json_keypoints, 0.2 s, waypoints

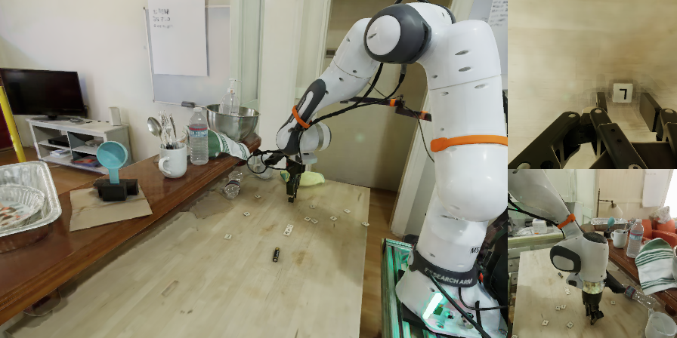R 428 -295 16, -2 1 -100, 1 -100 -1, 39. Camera 224 637 525, 34 -86 -39, -92 -39 4
{"arm": {"points": [430.1, -296.2, 136.4, 427.9, -265.9, 16.6, 428.6, -325.0, 16.2]}}

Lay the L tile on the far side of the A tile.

{"arm": {"points": [432.9, -297.3, 132.4, 432.4, -267.5, 12.5, 432.8, -326.0, 12.3]}}
